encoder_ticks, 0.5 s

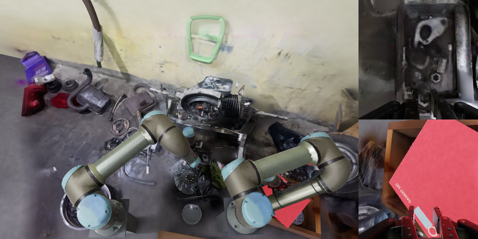R joints 18 -1 132 -257 -105 -70, 182 -667 214, -8 -61 -79, 10 78 -61, 32. L joints 41 -3 75 -167 -96 -122, 509 -118 38, -4 -12 -99, -96 29 1, 20. Camera -114 -8 1547, 52 -1 -85, -1 -100 0
2248,2038,3549,-878,851,1256,32,2514,2019,2901,148,950,662,20

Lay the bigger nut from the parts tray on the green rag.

2248,2038,3549,-878,851,1256,32,2514,1967,2948,151,950,662,0
